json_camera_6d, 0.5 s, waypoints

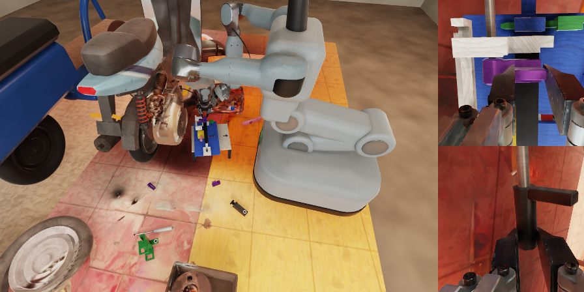R -132 -270 1475, -77 42 48, -63 -46 -63, 15. L -90 -180 1371, -6 46 88, 99 -4 9, 22. Camera 1126, 0 -65 -76
{"right": {"position": [-0.132, -0.270, 1.475], "rotation": [0.045, 0.785, -0.617, -0.633, -0.456, -0.625], "gripper": 0.015}, "left": {"position": [-0.090, -0.180, 1.371], "rotation": [-0.082, -0.885, 0.457, 0.995, -0.044, 0.094], "gripper": 0.022}}

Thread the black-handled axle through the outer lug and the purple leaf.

{"right": {"position": [-0.127, -0.274, 1.482], "rotation": [0.060, 0.769, -0.637, -0.642, -0.458, -0.614], "gripper": 0.000}, "left": {"position": [-0.090, -0.180, 1.371], "rotation": [-0.082, -0.886, 0.457, 0.995, -0.043, 0.094], "gripper": 0.000}}
